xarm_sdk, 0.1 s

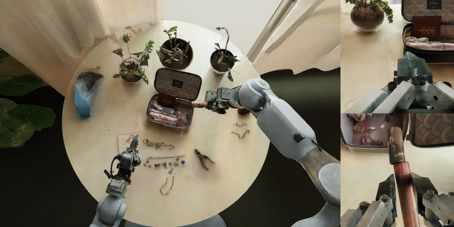R 581 -36 96, 3 41 -91, 99 8 7, 21. L 416 225 98, 95 -12 -27, -13 -99 -1, 0. Camera 269 71 1353, 20 3 -98, 15 -99 0
right.set_servo_cartesian([580.8, -35.5, 96.1, 175.7, -23.7, 96.5])
right.set_gripper_position(207)
left.set_servo_cartesian([416.4, 225.3, 97.7, -178.6, -74.1, -8.5])
left.set_gripper_position(0)

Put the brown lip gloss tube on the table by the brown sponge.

right.set_servo_cartesian([588.1, -55.9, 91.7, 175.0, -22.7, 95.9])
right.set_gripper_position(0)
left.set_servo_cartesian([416.4, 225.3, 97.6, -178.2, -74.1, -8.9])
